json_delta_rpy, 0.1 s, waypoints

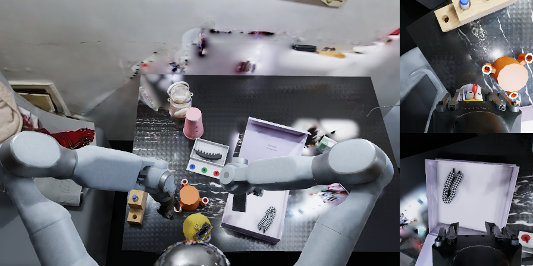R 404 -196 129, 19 -27 -94, 16 96 -24, 52. L 319 78 125, -9 -17 -98, 89 -46 0, 35. Camera -31 -5 1344, 49 0 -87, 3 -100 1

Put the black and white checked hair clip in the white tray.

{"right": {"position": {"x": -33.5, "y": -20.3, "z": -12.0}, "rotation": {"roll": -2.4, "pitch": -0.3, "yaw": -12.3}, "grip": 0.52}, "left": {"position": {"x": 0.1, "y": 0.5, "z": -0.7}, "rotation": {"roll": 0.1, "pitch": -0.1, "yaw": -0.1}}}
